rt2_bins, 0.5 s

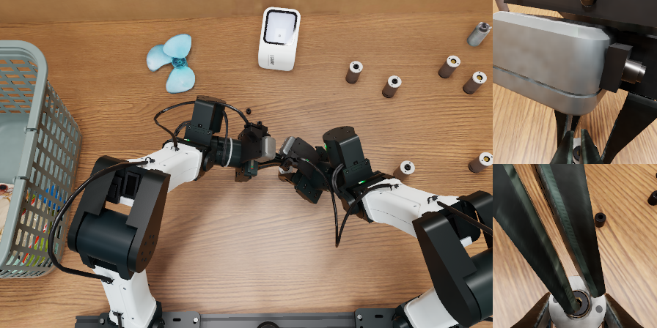R 319 -35 43, 36 64 -68, 87 -49 0, 30. L 325 -19 90, -5 -93 -35, -100 7 -2, 3. Camera 33 29 902, 33 3 -94, -1 -100 -4

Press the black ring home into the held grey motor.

0 128 128 128 128 128 128 206 128 123 123 128 129 127 251
